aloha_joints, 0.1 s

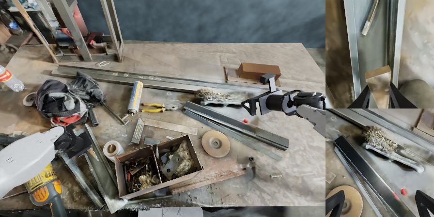R joints -18 -75 40 117 -80 -36 -19, 539 -313 257, 61 24 -76, 37 -93 1, 89. L joints -8 69 -26 -107 133 22 -55, 395 407 75, 14 -7 -99, 58 -80 13, 23. Torso joints -47. Base. Head 0 58. Camera 160 61 807, 53 0 -85, 0 -100 0
[-0.137, 1.208, -0.448, -1.871, 2.318, 0.381, -0.958, 0.26, -0.311, -1.305, 0.697, 2.046, -1.405, -0.627, -0.327, 0.99, -0.047, 0.000, 0.000, 0.000, 0.000, 1.017]

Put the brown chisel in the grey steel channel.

[-0.134, 1.208, -0.450, -1.871, 2.301, 0.381, -0.950, 0.00, -0.311, -1.305, 0.697, 2.046, -1.405, -0.627, -0.327, 0.99, -0.047, 0.000, 0.000, 0.001, 0.000, 1.019]
